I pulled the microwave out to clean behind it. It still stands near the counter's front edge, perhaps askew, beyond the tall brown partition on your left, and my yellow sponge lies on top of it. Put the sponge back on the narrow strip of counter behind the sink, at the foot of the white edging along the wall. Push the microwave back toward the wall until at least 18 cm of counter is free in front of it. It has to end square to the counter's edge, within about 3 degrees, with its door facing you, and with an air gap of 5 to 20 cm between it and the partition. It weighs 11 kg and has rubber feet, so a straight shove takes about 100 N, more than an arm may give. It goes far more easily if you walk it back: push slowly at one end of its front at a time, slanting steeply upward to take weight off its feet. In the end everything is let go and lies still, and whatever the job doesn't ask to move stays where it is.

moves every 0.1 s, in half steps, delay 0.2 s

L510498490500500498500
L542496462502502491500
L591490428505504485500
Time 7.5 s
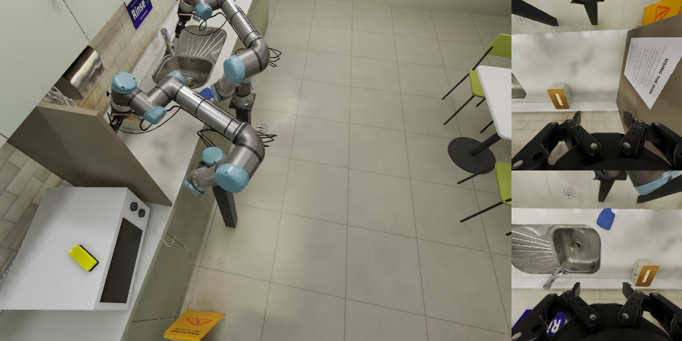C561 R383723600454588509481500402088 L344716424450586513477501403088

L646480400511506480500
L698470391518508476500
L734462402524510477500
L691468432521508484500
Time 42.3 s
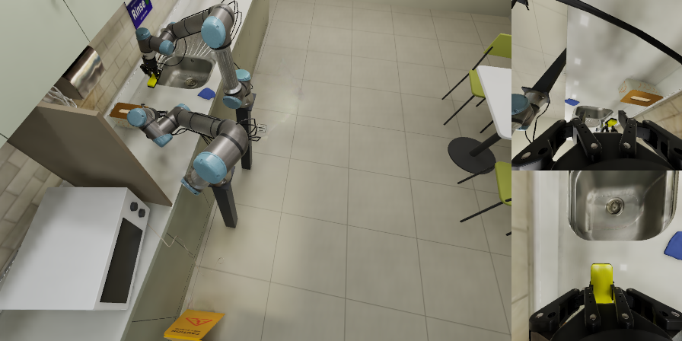C561 R331783572485599500598515483034 L364756475491570570401500488071

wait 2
R488504512500500502490
R459516554500502510490
R422534616498502521490
R387552694500504533490
R402546673499504529490
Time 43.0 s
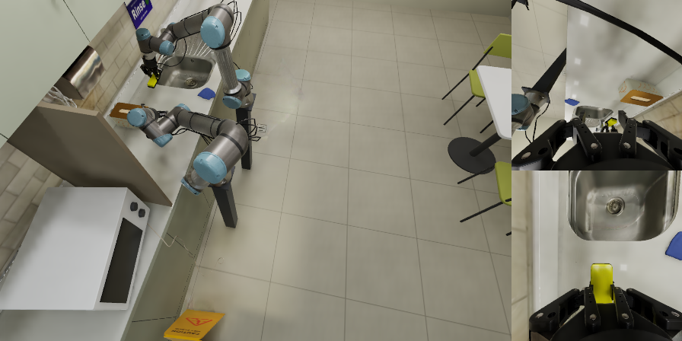C561 R329784574484599500597515483034 L364756475491570570401500488071

R396558729503504536490
R404568774508506541490
R428554729508504533490
R440562763513504536490
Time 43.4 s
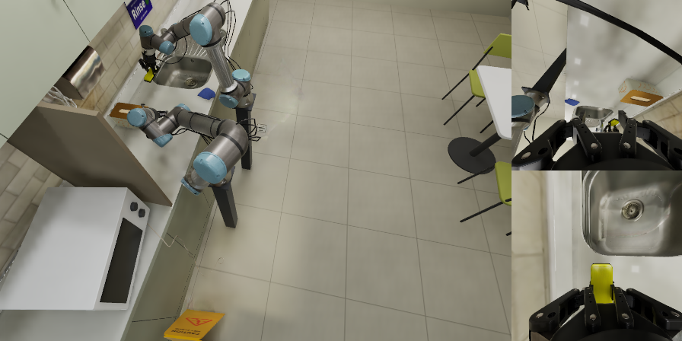C561 R318789592474597499595526482034 L364756475491570570401500488071

R464544694511504526490
R477548716513504528490
R488546712515504528490
R495540686515502524490
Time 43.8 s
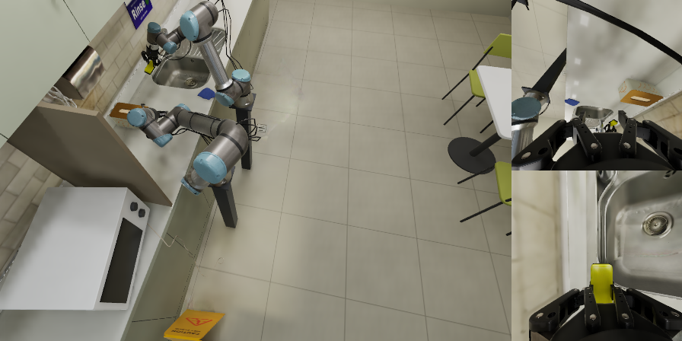C561 R309798624459591504589541481034 L364756475491570570401500488071

R501528636511502518490
R501516585506502511490
R502508546503500508490
R500502524
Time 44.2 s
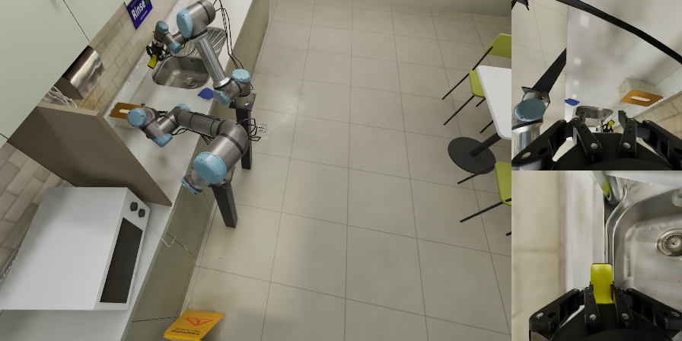C561 R308803646450586509584551483034 L364756475491571570401500488071

R500500512
R499498508
R499498504
hold
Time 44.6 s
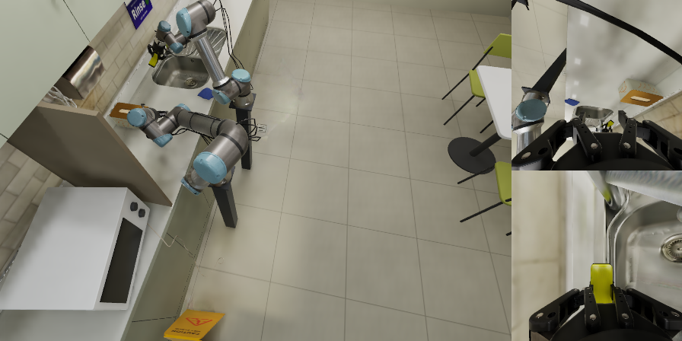C561 R308804650448585510583553483034 L364756475491571570401500488071

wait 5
R494510499
R488520500
R482530503
R478534504
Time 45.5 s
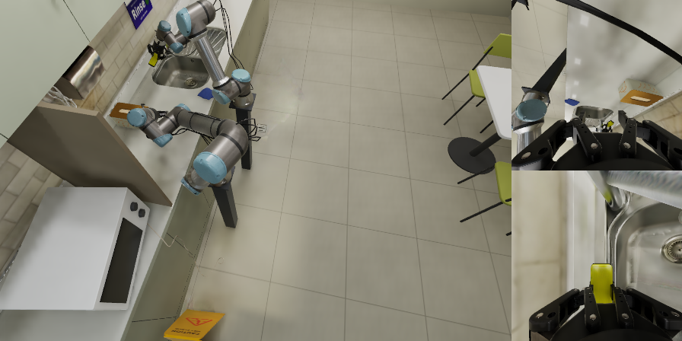C561 R308804650448585510583553483034 L364756475491571570401500488071

R482530503
R482528503
R482528503
R482526503
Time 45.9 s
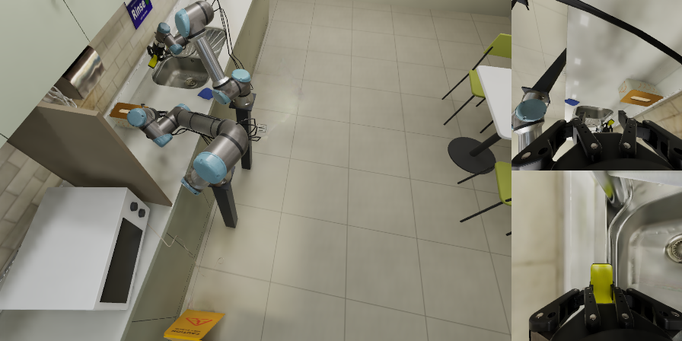C561 R306807651448585510583553483034 L364756475491571570401500488071

R482526503
R485524505
R485522505
R487520504
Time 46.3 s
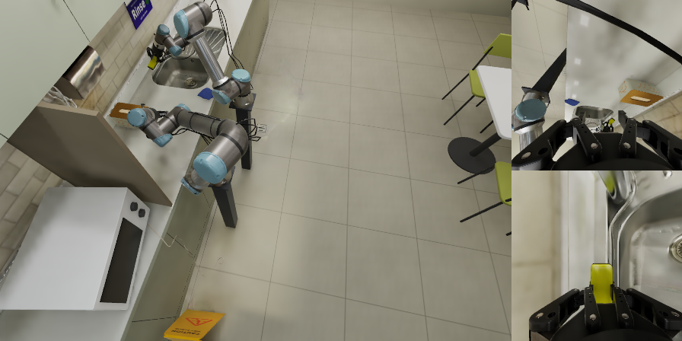C561 R304810651448585510583553483034 L364756475491571570401500488071

R488518502
R488518502
R490516502
R490514502
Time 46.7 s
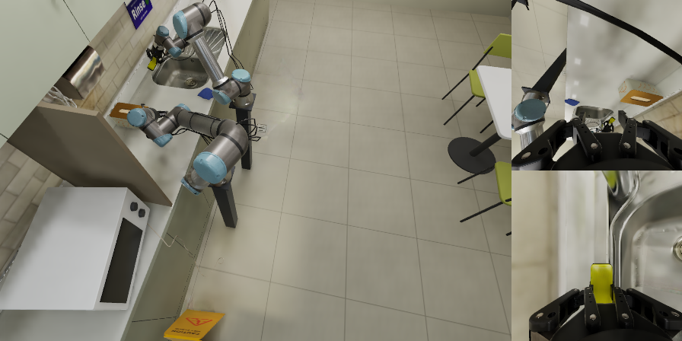C561 R302813652448585510583553483034 L364756475491571570401500488071

R490514502
R492512501
R492510501
R494510501
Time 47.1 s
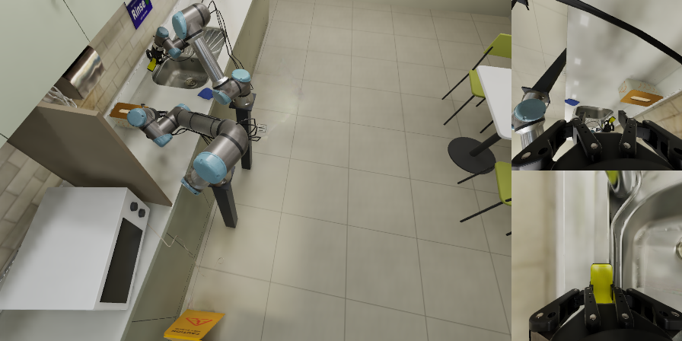C561 R301815652448585510583553483034 L364756475491571570401500488071

R494508501
R494508501
R494508503
R496508503
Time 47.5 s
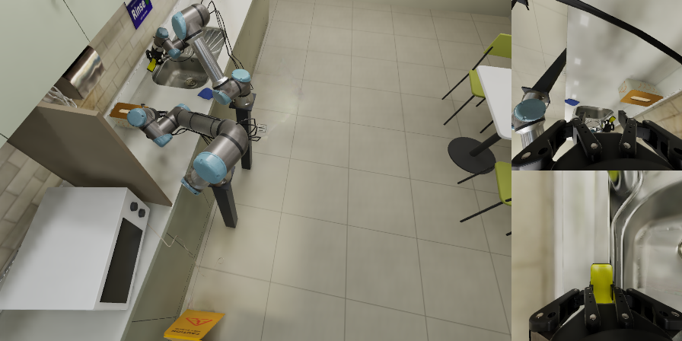C561 R300816652448585510583553483034 L364756475491571570401500488071

R496508503
R496508501
R496508501
R496508501
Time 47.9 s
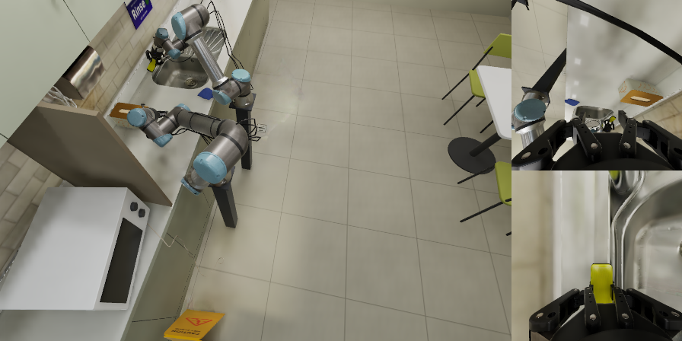C561 R300817652448585510583553483034 L364756475491571570401500488071

R494506501
R494506501
R494506501
R496506501
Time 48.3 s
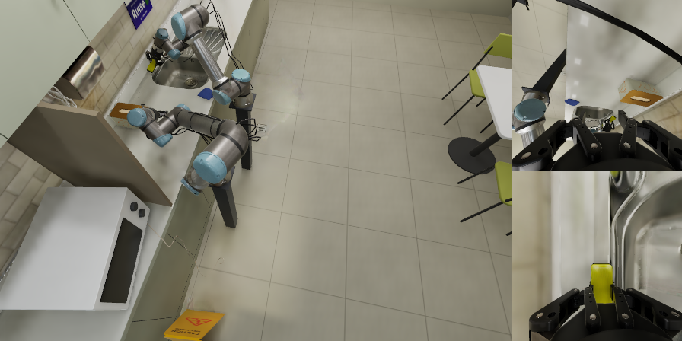C561 R299817652448585510583553483034 L364756475491571570401500488071

R498504500
hold
hold
R500500500500500500525
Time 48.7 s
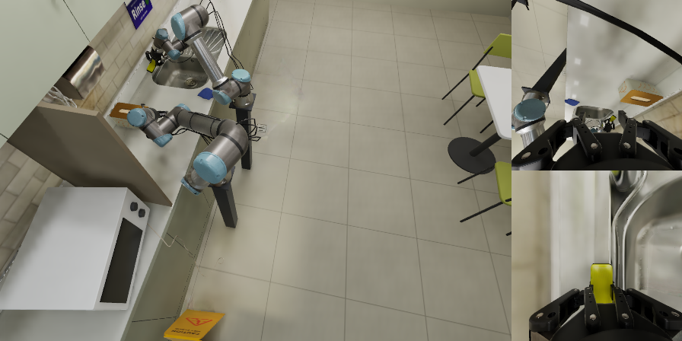C561 R299818652448585510583553483034 L364756475491571570401500488071

R500500500500500500525
R500500500500500500525
R500500500500500500525
R500500500500500500522
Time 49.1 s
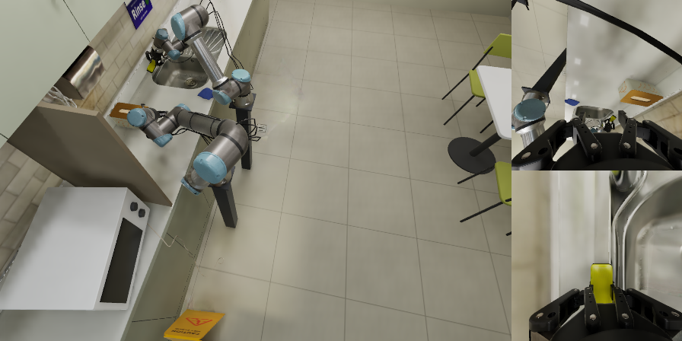C561 R298818652448585510583553483035 L364756475491571570401500488071

R500500500500500500506
hold
hold
hold
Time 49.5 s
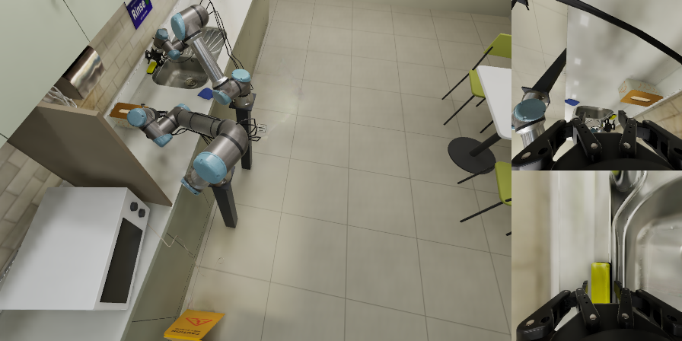C561 R299818652448585510583553483058 L364756475491571570401500488071

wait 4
R506490499
R512480498
R520470496
R524462496
R520468496
R522468496
R522466496
R524462496
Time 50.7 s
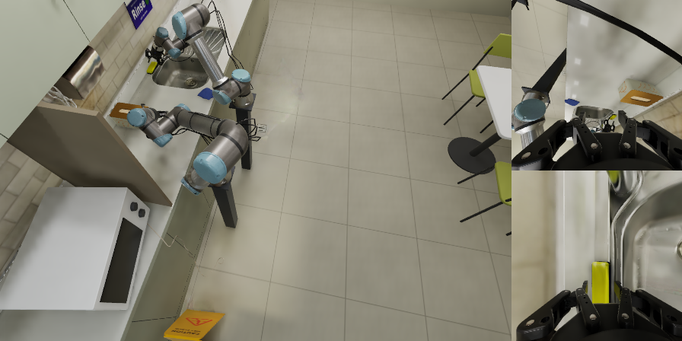C561 R301814652448585510583553483058 L364756475491571570401500488071

R526460495
R522468496
R522466496
R524466496
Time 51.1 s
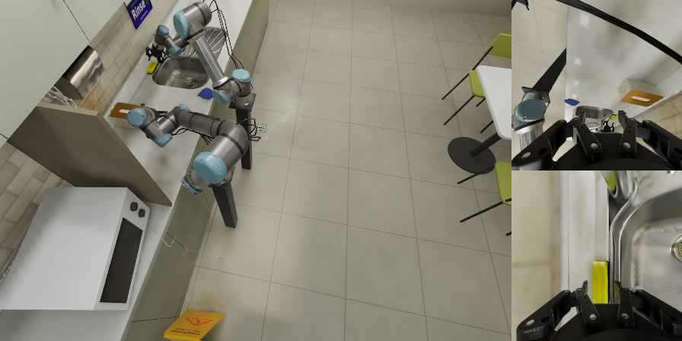C561 R303811651448585510583553483058 L364756475491571570401500488071

R518472497
R514480497
R510488498
R506492499
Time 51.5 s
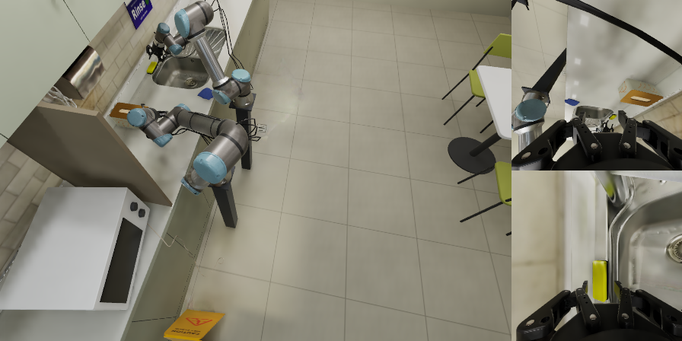C561 R305807651448585510583553483058 L364756475491571570401500488071

R504496499
hold
hold
hold
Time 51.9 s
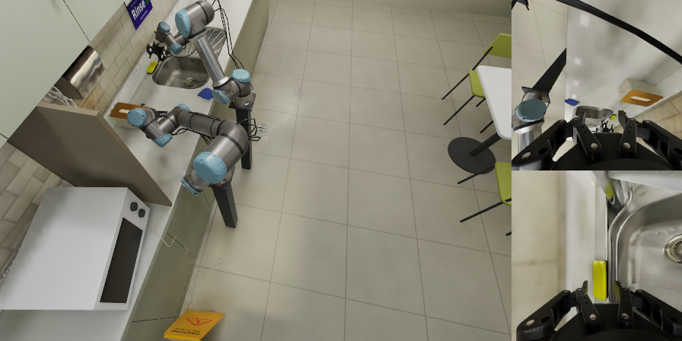C561 R306806651448585510583553483058 L364756475491571570401500488071

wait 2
L501498484
L509496439499498504500
L525494382496494511500
L551496324493490518500
L582504282492486524500
L614516268491484526500
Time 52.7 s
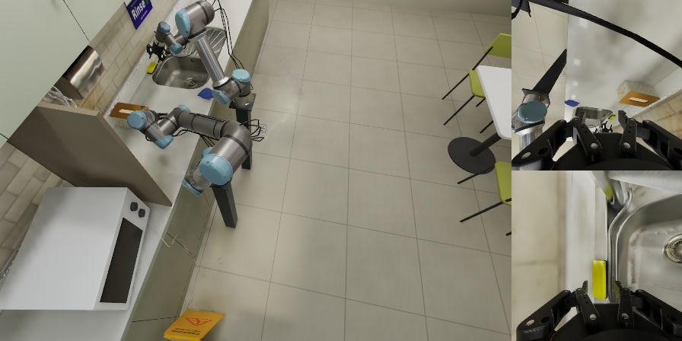C561 R306805651448585510583553483058 L365755469489571570401498487071

L599518321492488522500
L615528341492486522500
L620536366491486520500
L618540387493488520500
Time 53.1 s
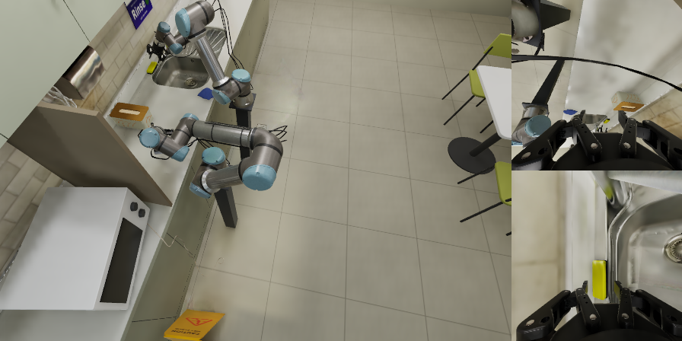C561 R306805651448585510583553483058 L374756445479571567402488482071

L598538415495490515500
L570528447496492511500
L542518472497496507500
L522510486
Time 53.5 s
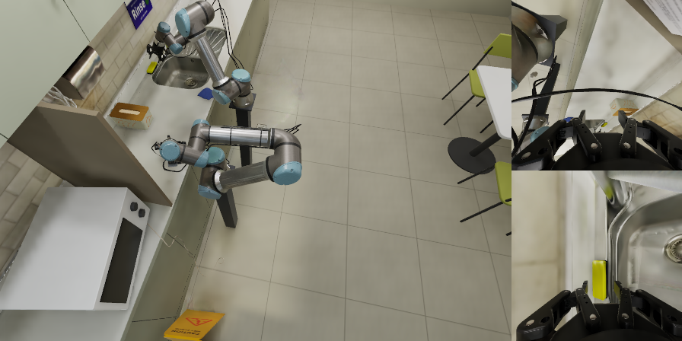C561 R306806651448585510583553483058 L388760429469571563405479477071

L511504494
L506502497
hold
hold
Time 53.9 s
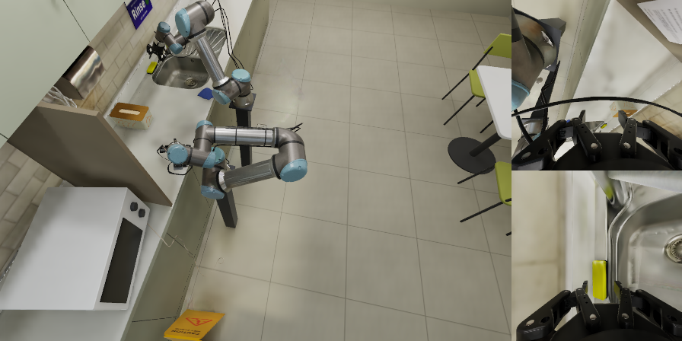C561 R306805651448585510583553483058 L392762426466571562406477476071

L501502496500498500500
L499504482498494498500
L495508462495488497500
L495512438493480495500
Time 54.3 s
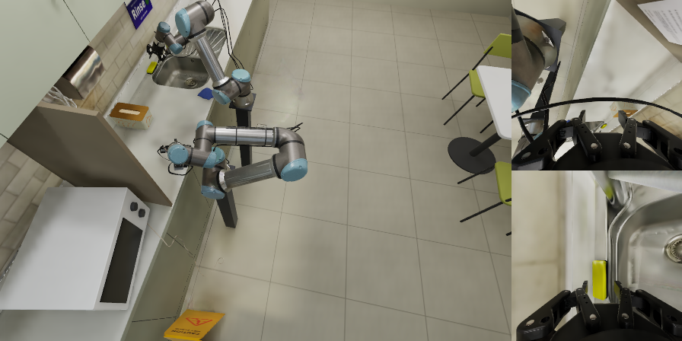C561 R306805651448585510583553483058 L393762426466571562406476476071

L498514413493474493500
L505516393492466491500
L516518377492462489500
L529518369494460489500
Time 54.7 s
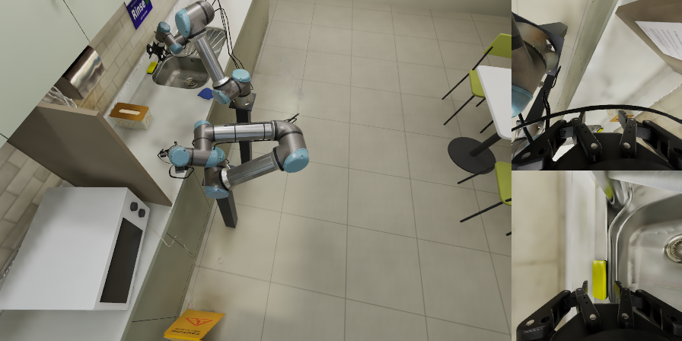C561 R306805651448585510583553483058 L392764419463573557407477470071

L541516366496458489500
L553516370498458490500
L563514379501458492500
L568512392503462493500
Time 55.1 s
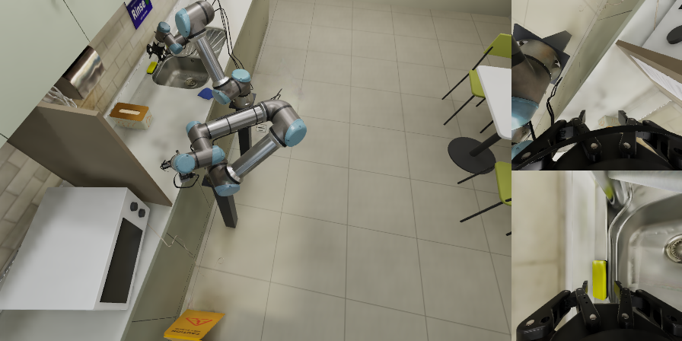C561 R306805651448585510583553483058 L395766404458577548413480455071

L567510408503466493500
L558506428503472495500
L545504447504478497500
L530502466502486498500
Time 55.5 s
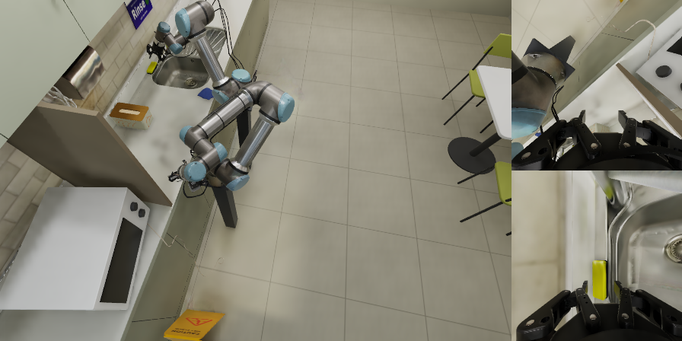C561 R306805651448585510583553483058 L403768391453578542421483442071

L517502481502492500500
L508500488
L503500493
L499498496
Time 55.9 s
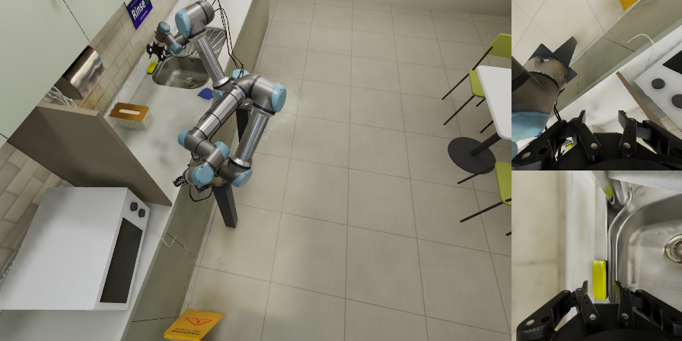C561 R306805651448585510583553483058 L407768386451578539425485436071

hold
hold
hold
L497496492498500498500
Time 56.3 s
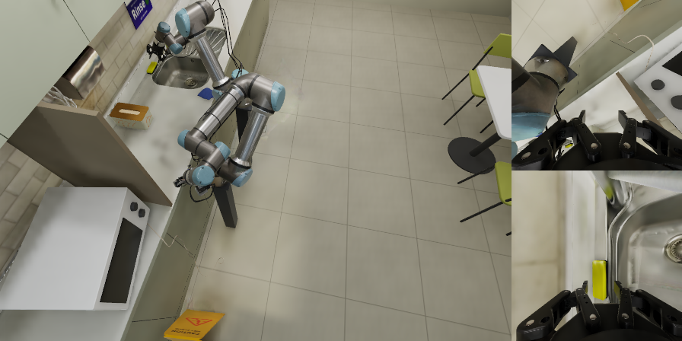C561 R306806651448585510583553483058 L408768385451578539425485435071

L493490471492504499500
L483478438486508499500
L473468397475514498500
L458458351467520496500
L446454305458526495500
L433454258452530493500
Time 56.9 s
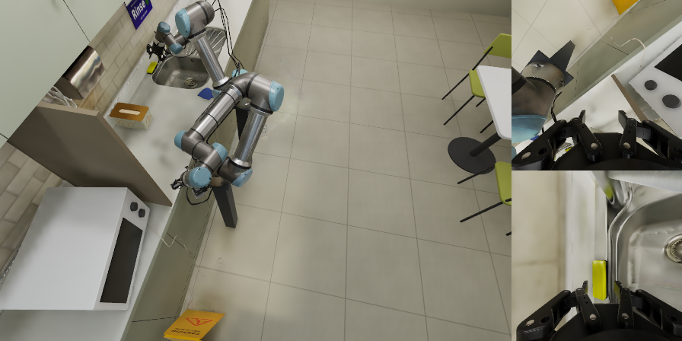C561 R306806651448585510583553483058 L406766379452580536423482438071

L445468301460524493500
L438476271458526491500
L430490240453530488500
L443494287462524491500
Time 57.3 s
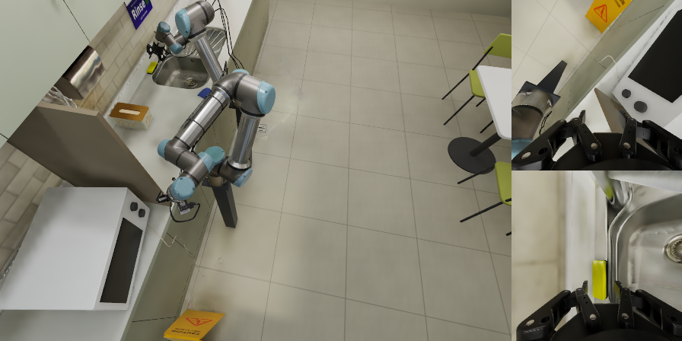C561 R306805651448585510583553483058 L399760354458587527417474451071

L434508250457528488500
L429526222455530486500
L442526275463524488500
L439542245461526485500
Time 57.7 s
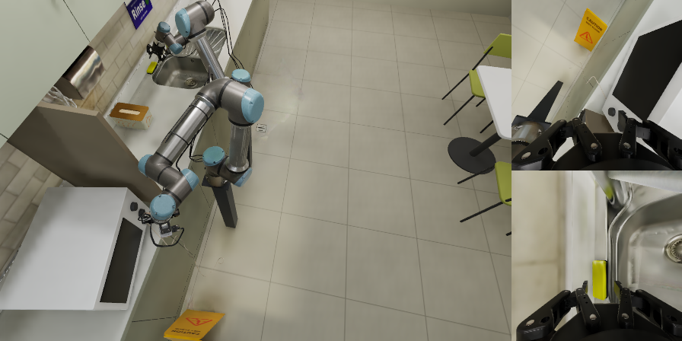C561 R306805651448585510583553483058 L391759326464592515411471466071

L438560229458528483500
L452552283467522486500
L451568267465524484500
L453580269466524482500
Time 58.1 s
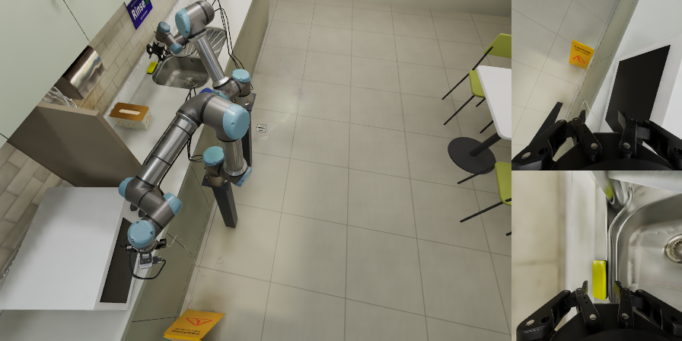C561 R306805651448585510583553483058 L383764295470595503406471481071

L455592264466524480500
L461596277468524481500
L470588312472520483500
L478570360479514488500
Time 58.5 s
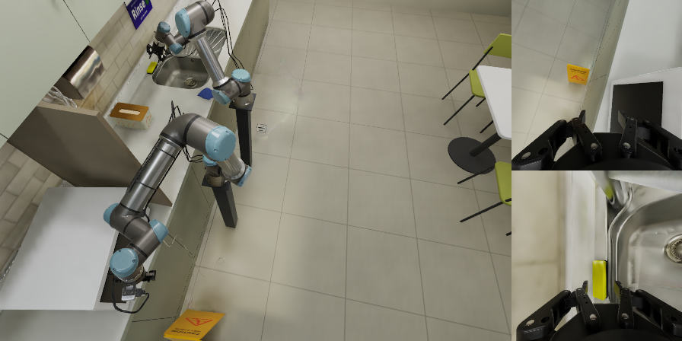C561 R306805651448585510583553483058 L377773267477597492403476494071

L488546411486510490500
L493526448491506496500
L497514474495502497500
L500506488
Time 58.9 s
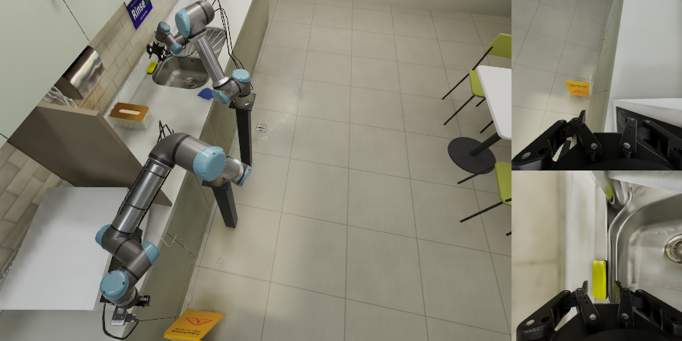C561 R306805651448585510583553483058 L374782249482597485402482503071

L501502494
hold
hold
hold
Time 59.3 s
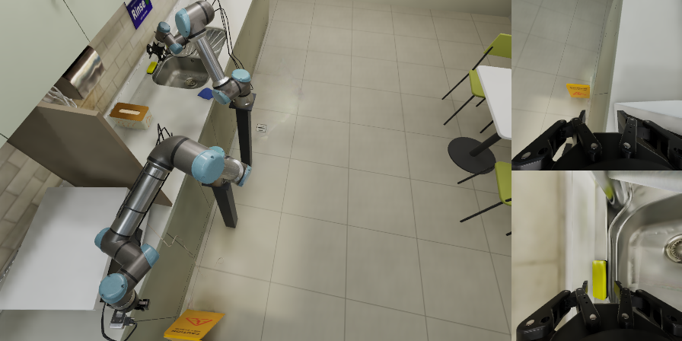C561 R306805651448585510583553483058 L374783246482597483402483504071

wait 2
L495498497500504500518
L491496494500506500517
L488494490500508500518
L486494490500508500517
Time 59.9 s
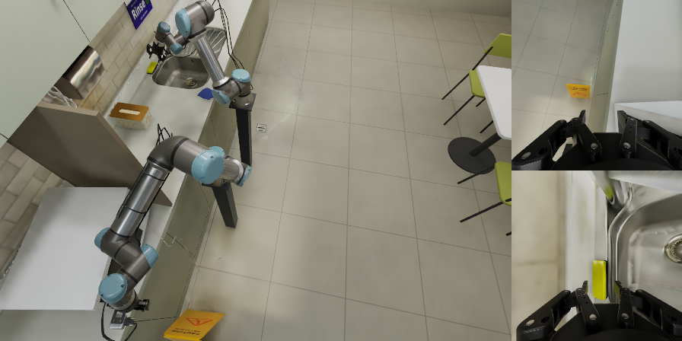C561 R306805651448585510583553483058 L374783246483597483402483504071

L486494490500508500505
L488496490500508500500
L486498492502506500500
L485498497
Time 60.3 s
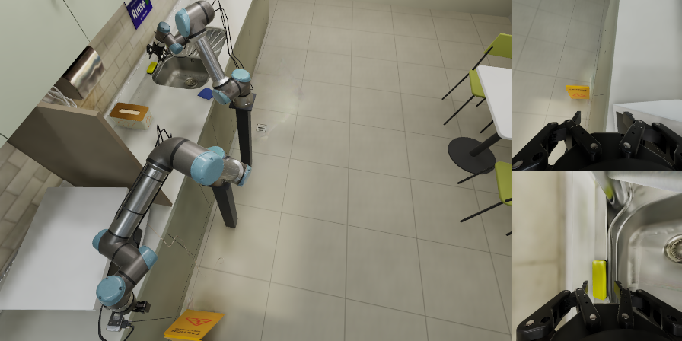C561 R306805651448585510583553483058 L373782245482597483402483507088

L486500499
L486500501
L488500500
L488502502
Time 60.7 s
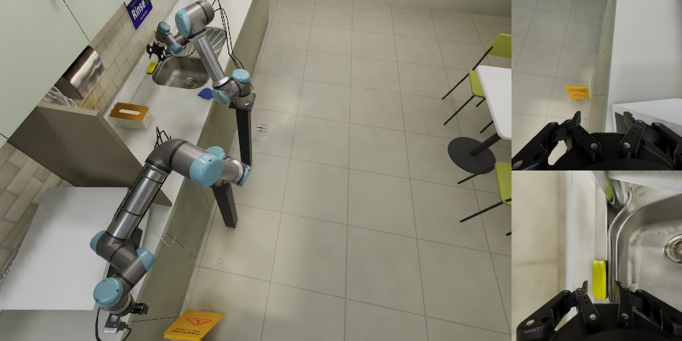C561 R306805651448585510583553483058 L371782244482597484402483509088

L490502502
L490502502
L492502501
L492500501
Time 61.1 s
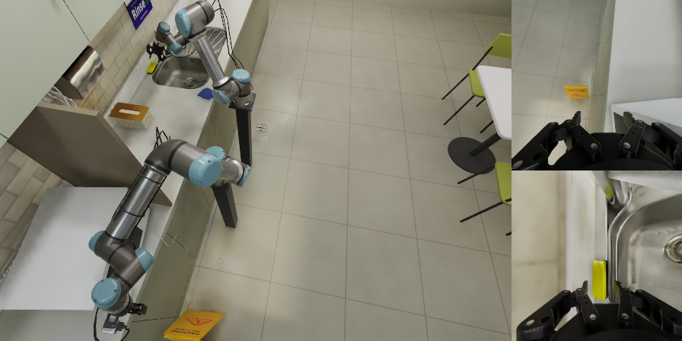C561 R306805651448585510583553483058 L370782244482597484402483509088

L492500501
L490500502
L490502502
L490502502
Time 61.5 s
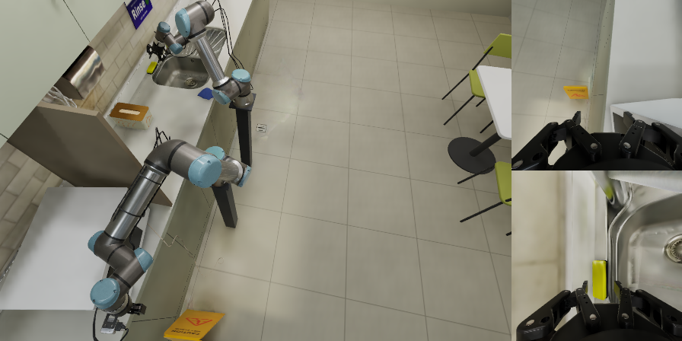C561 R306805651448585510583553483058 L369782244482597484402483509088

L490502502
L492502501
L492502501
L494502503
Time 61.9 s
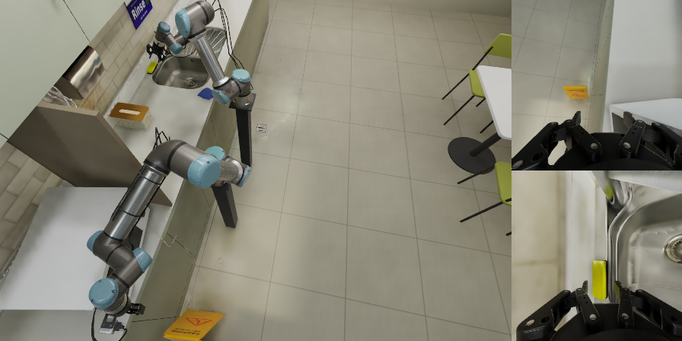C561 R306805651448585510583553483058 L368782244482597484402483509088

L496502503
hold
hold
L498500502
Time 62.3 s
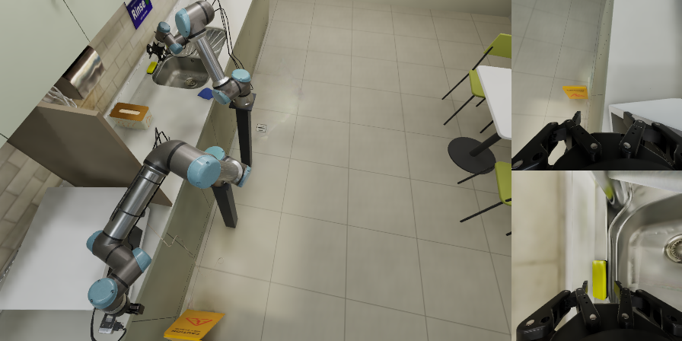C561 R306805651448585510583553483058 L367782244482597484402483509088

L498500500
L496500501
hold
L496500499
L496500499
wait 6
L498498500
L498500500
L496500501
L496500501
L496500499
L496500499
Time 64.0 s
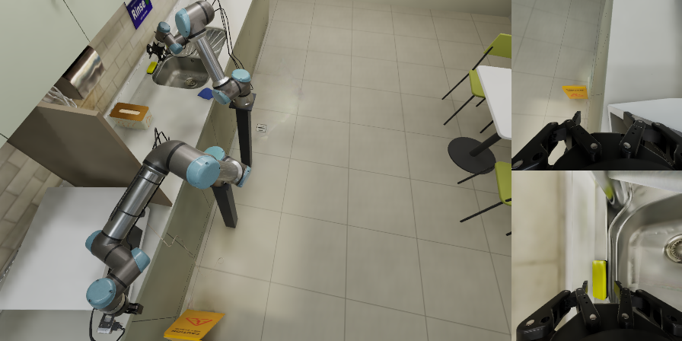C561 R306805651448585510583553483058 L366782244482597485402483509088

L496500501
hold
L496500501
L496500501
hold
L496500503
L496500503
L496500503
L496500503
L496500503
L496500503
L496500503
L494500503
L494500501
L494500501
L492500501
L492500501
L490500502
L491500504
L491500504
L491500504
L491500504
L491500504
L491500504
L491500504
L491500504
L491500504
L491500504
L491500504
L491500504
L491500504
L491498504
L491498504
L491498504
L491498504
L490498502
L488496502
L488496502
L488496502
L488496502
L488496502
L488494502
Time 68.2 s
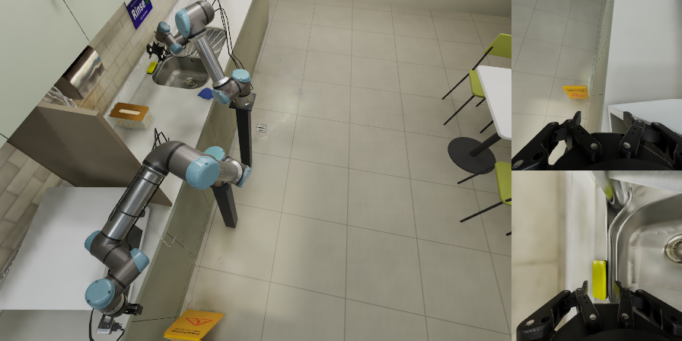C561 R306805651448585510583553483058 L366782243483597485402484508087

L488494502
L488494502
L486494503
L486494503
L486494503
L486494503
L486494503
L486492503
L486492503
L486492503
L484492503
L484492503
L484492503
L484492503
L484492503
L484492503
L484494503
L484494503
L484494503
L484494503
L484494503
L484494503
L484494503
L484494503
L484494503
L484494503
L484492503
L484492503
L484492503
L484492503
L484490503
L484490501
L482490501
L482490501
L482490501
L482490501
L482490501
L482490503
L482490503
L480490502
L480490502
L480490502
L480490502
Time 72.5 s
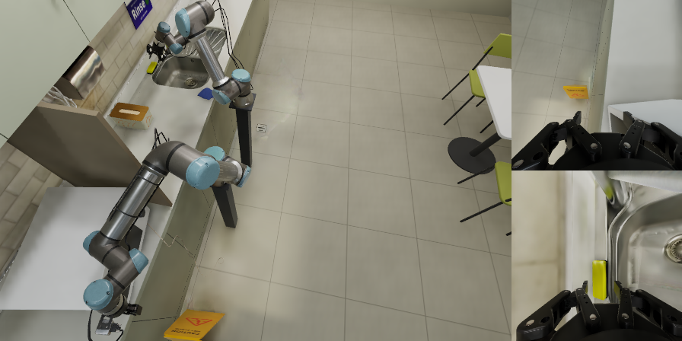C561 R306805651448585510583553483058 L366781243483597485402484508087

L480490502
L480490502
L480490502
L480490502
L478490502
L478490502
L478490502
L478490504
L478490504
L478490504
L478490504
L478490502
L478490502
L478490504
L478492504
L478492504
L478492504
L478492504
L478492504
L478492504
L478490504
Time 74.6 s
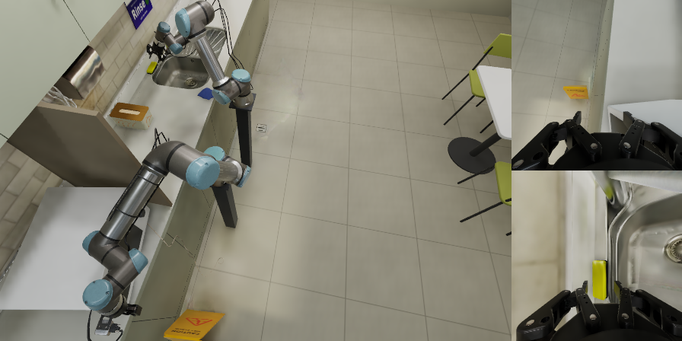C561 R306805651448585510583553483058 L366780243483597485402484508087

L478490504
L478490502
L478490502
L478490502
L476490502
L476490502
L476490502
L476490502
L476490502
L476490502
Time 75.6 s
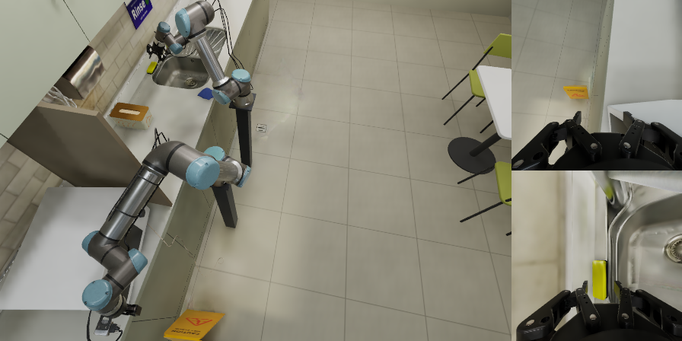C561 R306805651448585510583553483058 L366779243483597485402484508087

L476490502
L476490502
L476490502
L476490502
L476488502
L476490502
L474490503
L474490503
L474490503
L474490503
L474490503
L474490503
L474490503
L474490503
L474490503
L474490503
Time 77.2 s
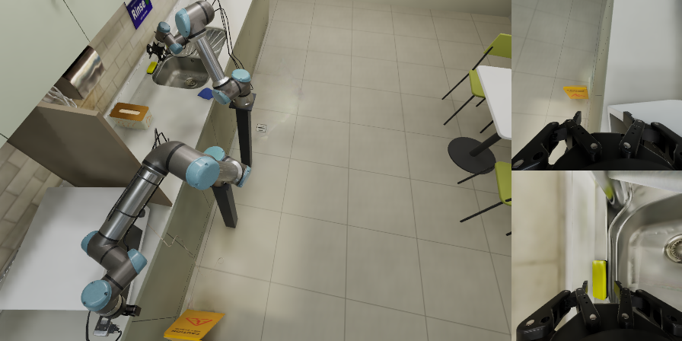C561 R306805651448585510583553483058 L366779242483597485402484508087

L474492503
L474492503
L474492505
L474492505
L474492505
L474492505
L474492505
L474492505
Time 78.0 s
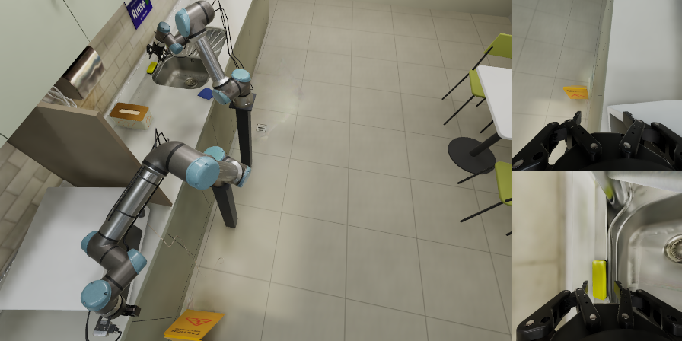C561 R306805651448585510583553483058 L366779242483597484402484508087

L474492505
L476494504
L476494504
L474494505
